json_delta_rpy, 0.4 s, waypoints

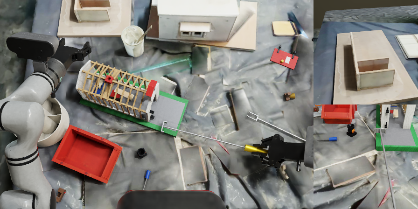R 246 -273 54, 18 66 -73, 96 -27 -1, 18. L 518 235 162, 81 -11 -58, -15 -99 -1, 64. Camera 108 2 853, 32 1 -95, 0 -100 -1

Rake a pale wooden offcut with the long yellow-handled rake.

{"right": {"position": {"x": 20.0, "y": 4.0, "z": 6.0}, "rotation": {"roll": -0.5, "pitch": -0.1, "yaw": -2.9}, "grip": 0.00}}
